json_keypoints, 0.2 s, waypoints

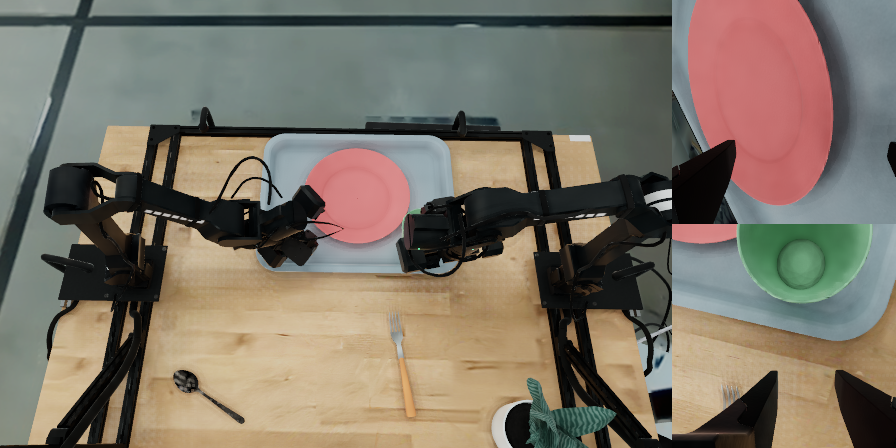R 10 -165 153, 14 10 -99, 23 -97 -6, 29. L 109 90 74, 44 -53 -73, -48 54 -69, 80. Camera -318 30 1043, 40 0 -92, 2 -100 0
{"right": {"points": [-6.7, -176.7, 271.0, 4.4, -141.3, 154.2, 15.8, -189.1, 151.2]}, "left": {"points": [56.5, 153.8, 161.2, 84.8, 116.9, 39.9, 132.9, 63.0, 108.3]}}

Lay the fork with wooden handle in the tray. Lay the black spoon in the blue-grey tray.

{"right": {"points": [-26.4, -172.1, 271.2, -16.2, -137.4, 154.1, -4.7, -185.9, 151.4]}, "left": {"points": [31.8, 169.4, 168.9, 53.2, 136.4, 45.1, 105.5, 80.9, 108.8]}}
